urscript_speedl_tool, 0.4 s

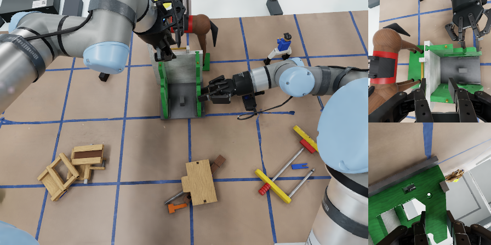R 21 696 408, -96 23 -13, 3 -42 -91, 35. L -66 552 482, 29 92 26, 3 26 -96, 39. Camera 791, -5 91 40, 100 5 0

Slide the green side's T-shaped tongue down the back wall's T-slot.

speedl(in_tool([0.001, -0.001, 0.000, 0.00, 0.00, 0.00]), a=5) # right
rq_move(236) # right
speedl(in_tool([0.000, 0.000, 0.000, 0.00, 0.00, 0.00]), a=5) # left
rq_move(140) # left
